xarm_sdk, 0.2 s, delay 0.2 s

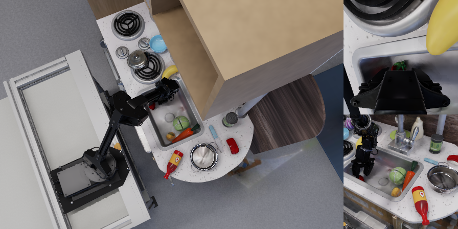R 261 167 36, -44 10 -89, 87 -19 -45, 36. Camera 202 -130 1060, 9 21 -97, 91 -41 0
arm.set_servo_cartesian([261.4, 167.0, 36.1, -153.2, -0.1, 77.4])
arm.set_gripper_position(616)

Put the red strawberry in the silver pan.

arm.set_servo_cartesian([253.3, 167.5, 22.0, -153.0, 0.2, 76.5])
arm.set_gripper_position(0)
